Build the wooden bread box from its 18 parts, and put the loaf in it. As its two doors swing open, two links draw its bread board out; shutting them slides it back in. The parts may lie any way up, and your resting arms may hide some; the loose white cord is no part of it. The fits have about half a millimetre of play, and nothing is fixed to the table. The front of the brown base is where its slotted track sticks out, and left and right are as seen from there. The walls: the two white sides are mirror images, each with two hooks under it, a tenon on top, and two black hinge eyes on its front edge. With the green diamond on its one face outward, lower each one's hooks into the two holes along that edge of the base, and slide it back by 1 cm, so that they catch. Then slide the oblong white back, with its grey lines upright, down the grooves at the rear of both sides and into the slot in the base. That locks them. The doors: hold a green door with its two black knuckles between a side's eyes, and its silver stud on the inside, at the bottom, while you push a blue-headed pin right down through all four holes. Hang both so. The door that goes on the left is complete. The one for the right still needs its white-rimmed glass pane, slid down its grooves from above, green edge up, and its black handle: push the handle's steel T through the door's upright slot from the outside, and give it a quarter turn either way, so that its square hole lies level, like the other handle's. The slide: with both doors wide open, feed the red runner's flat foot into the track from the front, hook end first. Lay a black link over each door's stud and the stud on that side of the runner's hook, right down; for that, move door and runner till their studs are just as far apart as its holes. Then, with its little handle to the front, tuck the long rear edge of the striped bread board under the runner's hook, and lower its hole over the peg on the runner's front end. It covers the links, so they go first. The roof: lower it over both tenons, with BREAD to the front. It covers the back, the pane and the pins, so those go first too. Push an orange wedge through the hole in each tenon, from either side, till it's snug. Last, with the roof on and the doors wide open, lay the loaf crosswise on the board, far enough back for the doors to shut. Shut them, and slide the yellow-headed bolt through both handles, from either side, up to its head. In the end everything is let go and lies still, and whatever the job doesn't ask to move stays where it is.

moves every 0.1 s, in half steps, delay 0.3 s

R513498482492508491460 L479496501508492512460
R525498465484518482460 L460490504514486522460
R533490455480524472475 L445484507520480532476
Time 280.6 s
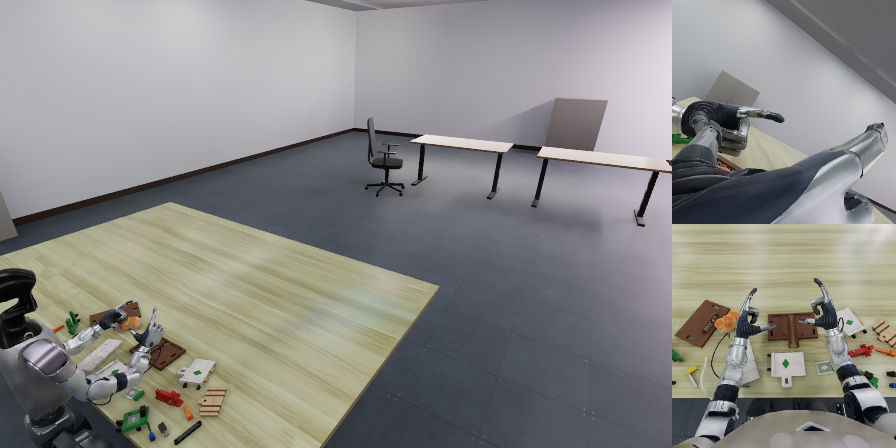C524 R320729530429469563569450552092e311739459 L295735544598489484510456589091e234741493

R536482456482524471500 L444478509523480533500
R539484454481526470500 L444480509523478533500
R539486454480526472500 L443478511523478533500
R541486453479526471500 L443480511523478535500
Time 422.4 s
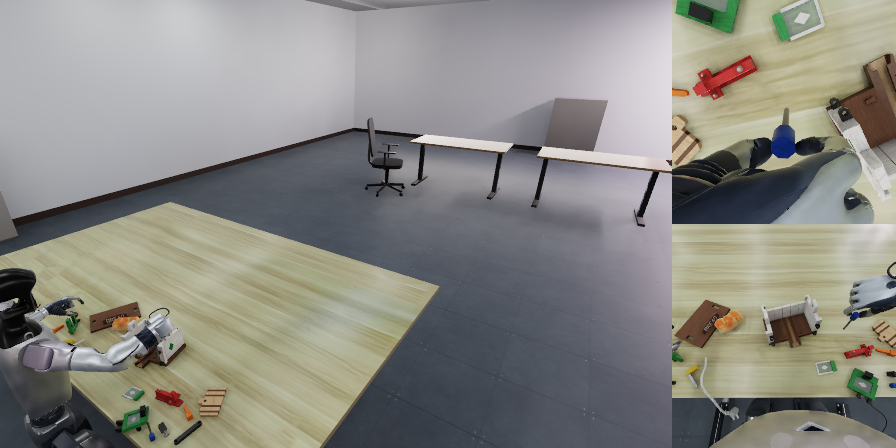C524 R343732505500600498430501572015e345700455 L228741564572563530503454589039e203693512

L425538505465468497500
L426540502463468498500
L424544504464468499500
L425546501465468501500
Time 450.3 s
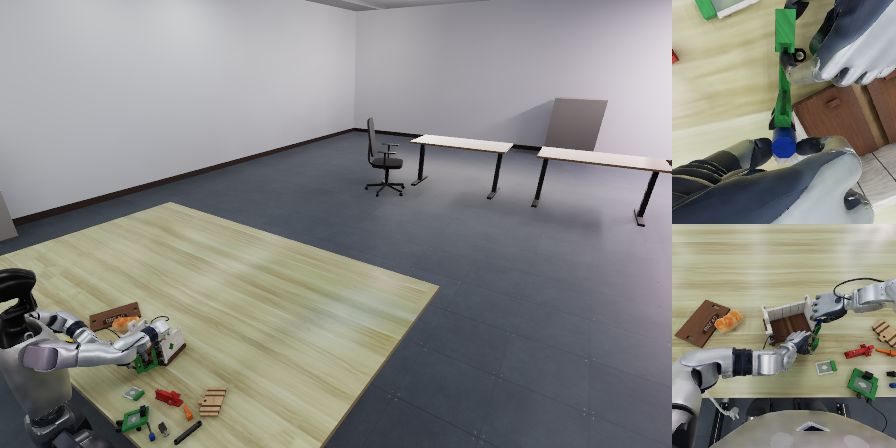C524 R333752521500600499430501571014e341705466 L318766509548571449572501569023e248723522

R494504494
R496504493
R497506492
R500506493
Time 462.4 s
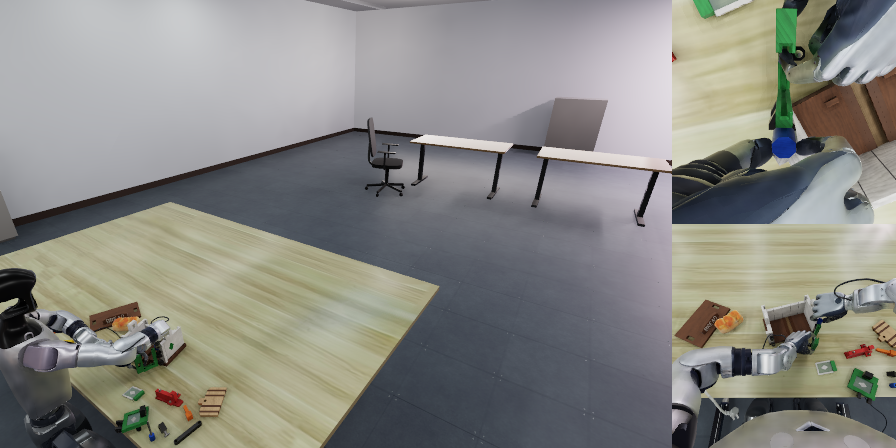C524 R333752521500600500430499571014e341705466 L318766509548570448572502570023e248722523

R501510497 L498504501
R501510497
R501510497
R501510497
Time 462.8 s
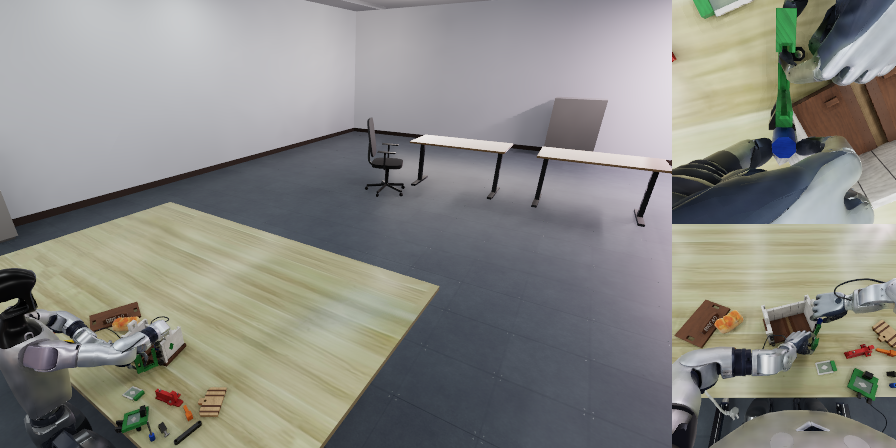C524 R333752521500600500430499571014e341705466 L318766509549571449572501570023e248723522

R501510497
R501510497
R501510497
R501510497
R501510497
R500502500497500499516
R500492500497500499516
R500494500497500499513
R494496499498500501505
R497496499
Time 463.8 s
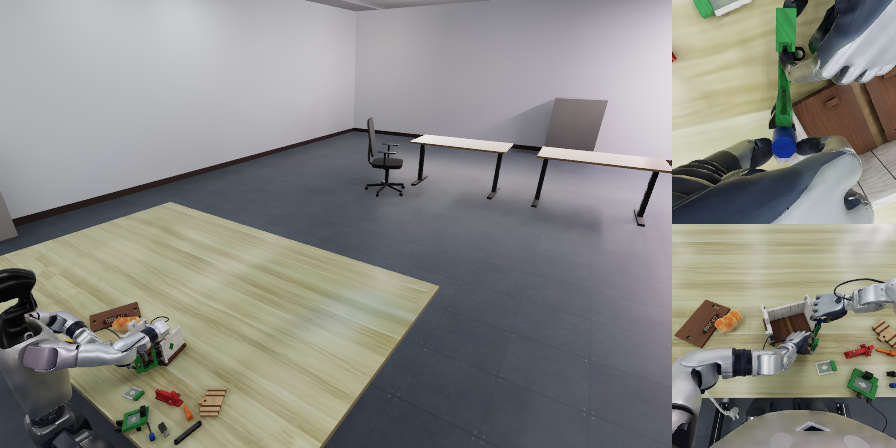C524 R333752521500600500430500571018e341705466 L318767509549571449572501570023e248723522

R497494502
R498494501
R498494501
R498494501
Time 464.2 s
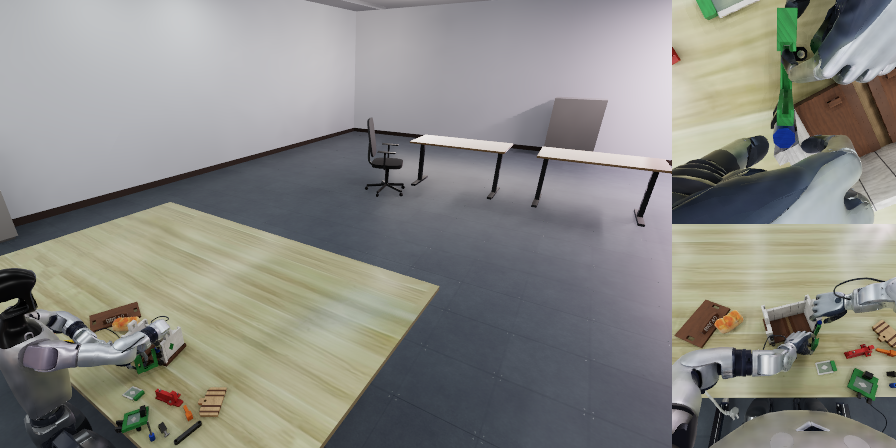C524 R333752521501600499430501572023e341705466 L318767509549571449572501570023e248723522

hold
hold
hold
hold
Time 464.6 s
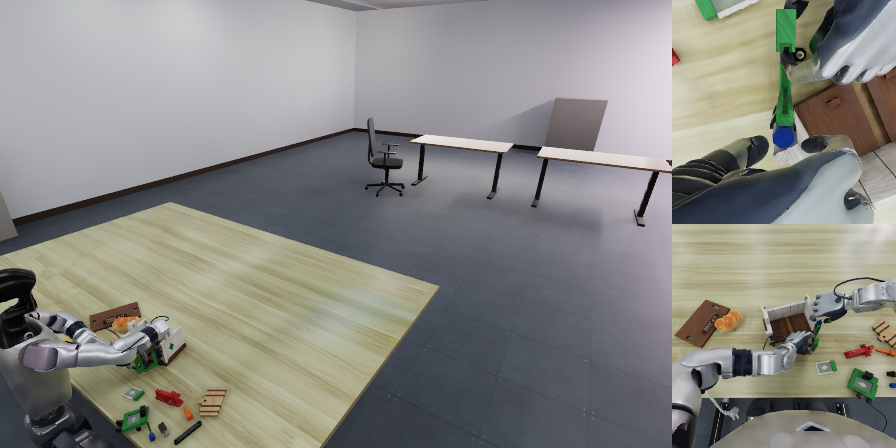C524 R333752521500600499430501572023e341705466 L318767509549571449572501570023e248723522

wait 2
R500484500
R500466500
R500452500503498501500
R497450499
R495462496506508494474
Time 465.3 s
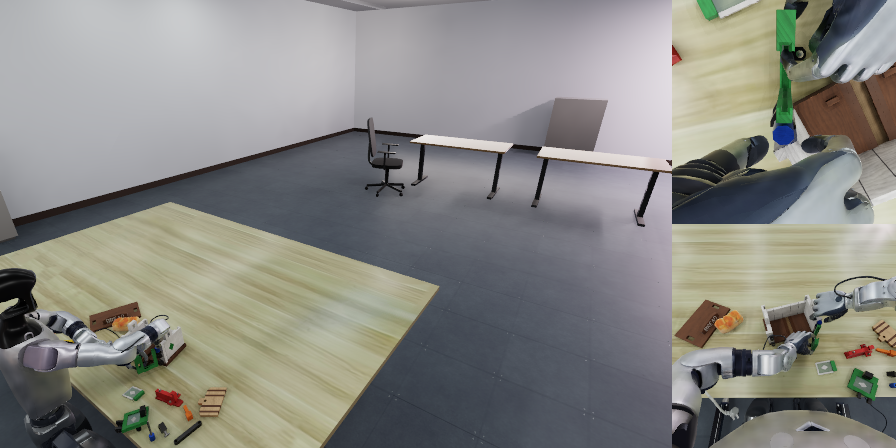C524 R333750521501600499430501572023e342704466 L318767509549571449572501570023e248723522

R492472495510516486474
R490494499511518488493
R489506505509512492500
R493516504507510496500
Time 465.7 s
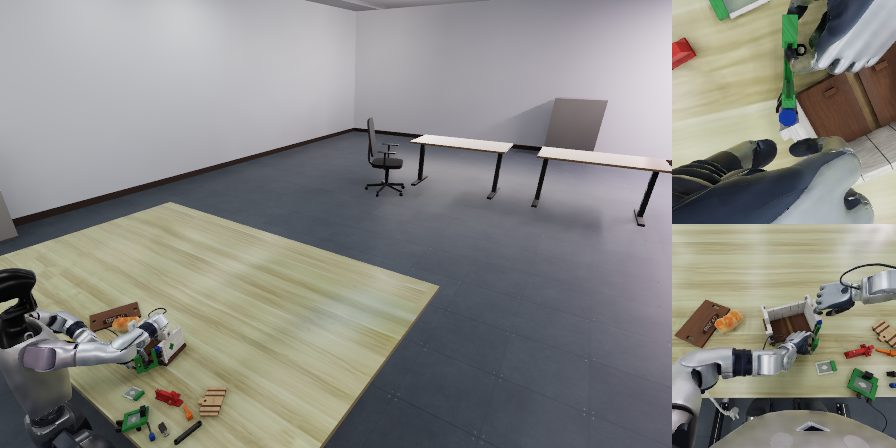C524 R334742520505600501433503574000e343702462 L318767509549571449572501570023e248723522

R501516502507510496500
R503518501506508494500
R504518500505508492500
R503518498503508493500
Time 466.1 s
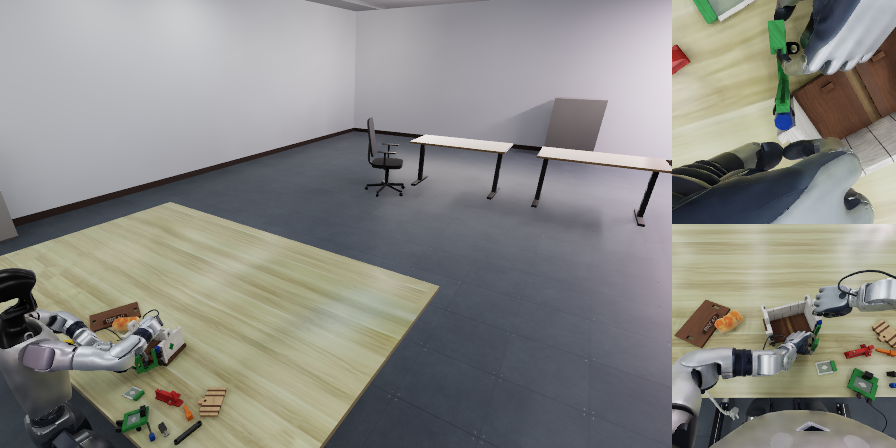C524 R332744520508600505438501578000e344704457 L318767509549571449572501570023e248723522

R504514500504506495500
R503508501
R504504502
hold
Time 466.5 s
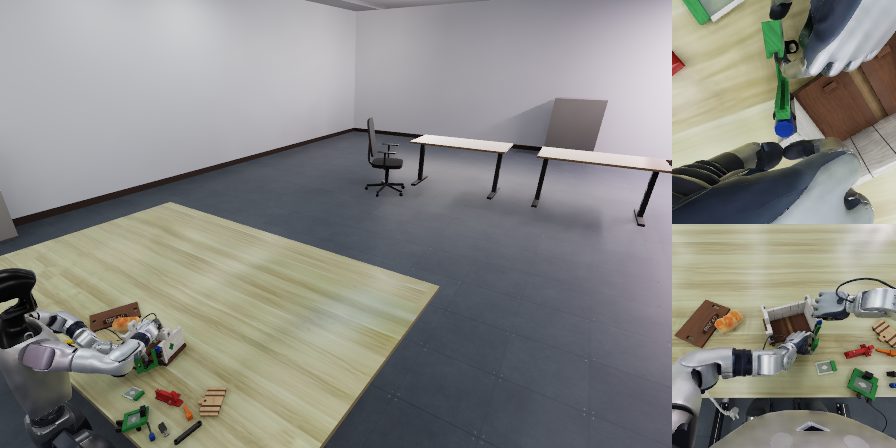C524 R332746520511599507441501581000e344706456 L318767509549571449572501570023e248723522

R504502500
R504502500
hold
hold
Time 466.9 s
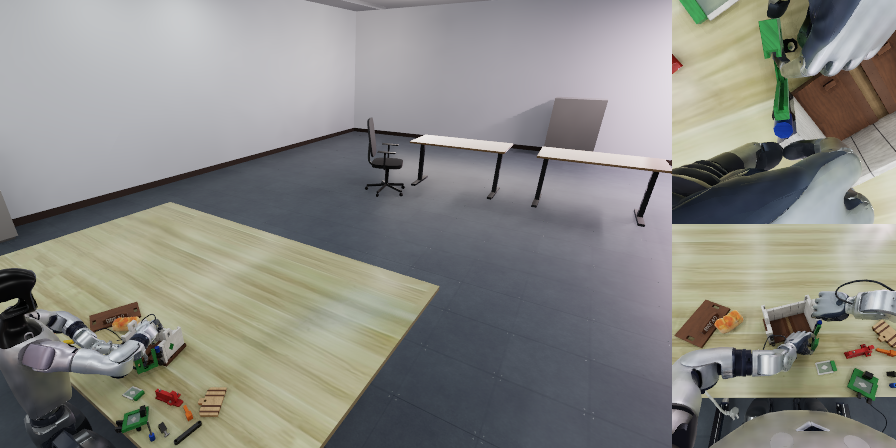C524 R332747520511599508441501581000e344706455 L318767509549571449572501570023e248723522

hold
R500508500
R500516500
R500522500
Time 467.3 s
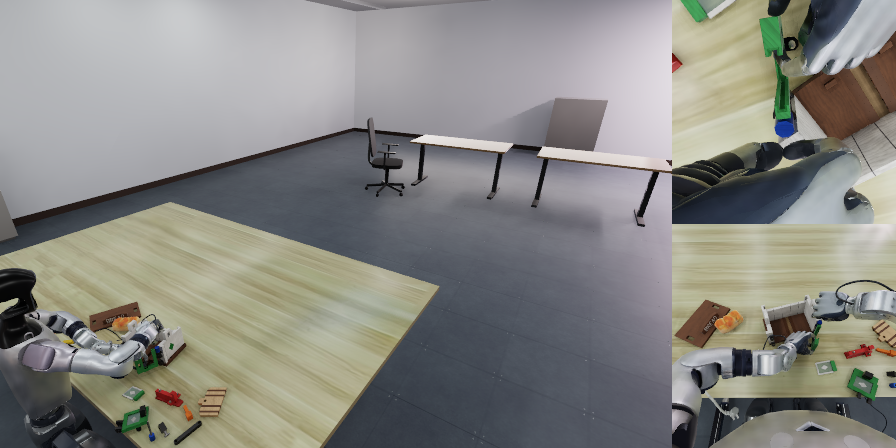C524 R332747520512599508441501581000e344706455 L318767509549571449572501570023e248723522

R500524500
R499524498
R499524498
R499522498
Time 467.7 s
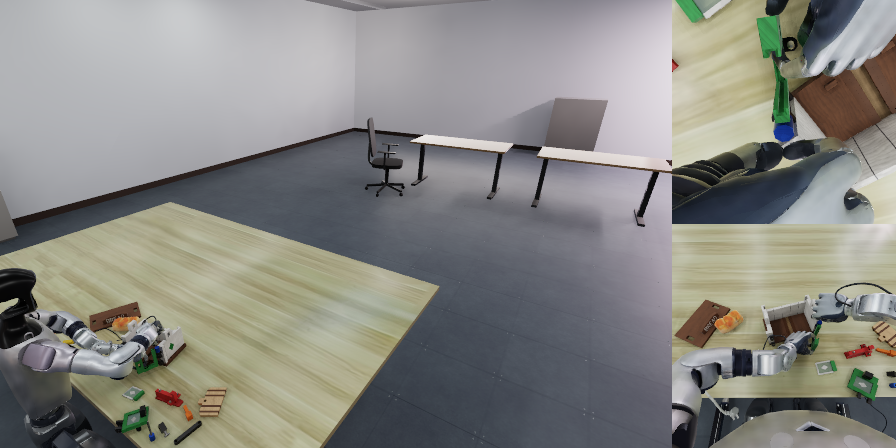C524 R332749520512599508442500581000e344708455 L318767509549571449572501570023e248723522

R500522500
R500518500
R499518498
R500522496
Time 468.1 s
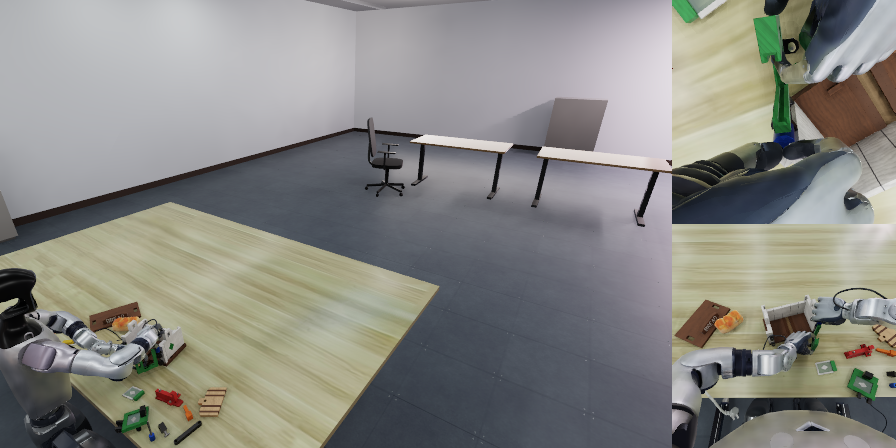C524 R332752520512599508442500581000e343709455 L318767509549571449572501570023e248723522

R498524494
R497522492493500500500
R496522490492500498500
R498522489492500498500
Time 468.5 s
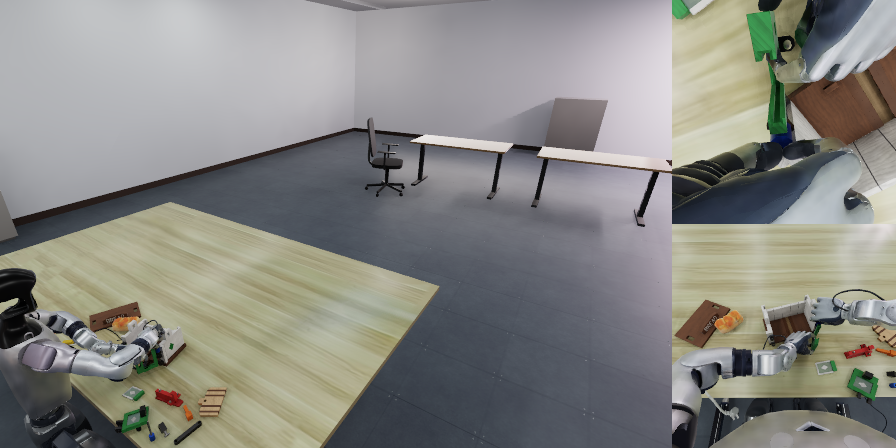C524 R332753521511599511441497581000e343710456 L318767509549571449572501570023e248723522

R496520490492500498500
R496520490492500498500
R496520490492500498500
R496520490493500500500
